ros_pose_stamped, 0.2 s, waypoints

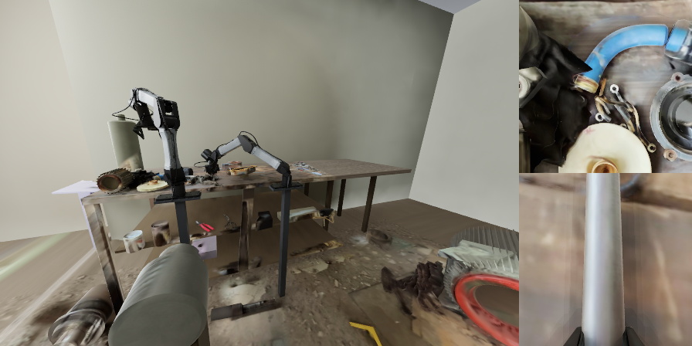R 428 156 386, 69 15 -71, 22 -98 1, 18. L 279 483 679, 49 1 -87, 0 -100 -1, 98. Camera -824 115 676, 93 -28 -23, -28 -96 0
right_pose: {position: {x: 0.4282, y: 0.1556, z: 0.3856}, orientation: {x: -0.918, y: -0.101, z: -0.382, w: 0.038}}
right_gripper: {position: 0.0179}
left_pose: {position: {x: 0.2791, y: 0.4827, z: 0.6792}, orientation: {x: -0.967, y: 0.001, z: -0.255, w: 0.004}}
left_gripper: {position: 0.0982}

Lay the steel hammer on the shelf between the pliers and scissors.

right_pose: {position: {x: 0.4279, y: 0.1556, z: 0.3927}, orientation: {x: -0.917, y: -0.105, z: -0.382, w: 0.041}}
right_gripper: {position: 0.0000}
left_pose: {position: {x: 0.2791, y: 0.4827, z: 0.6792}, orientation: {x: -0.967, y: 0.000, z: -0.256, w: 0.004}}
